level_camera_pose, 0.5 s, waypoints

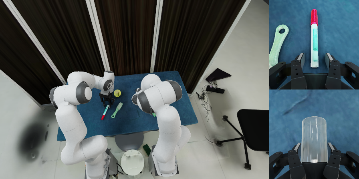R 40 1204 666, 12 87 48, 97 0 -24, 52. L -265 1209 608, -15 86 -48, -96 -1 29, 44. Camera 1235, -1 84 54, 100 2 0
R510801417512587548597500476052 L434802402485586452404499529044

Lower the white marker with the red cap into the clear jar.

R513788417521596519568500427012
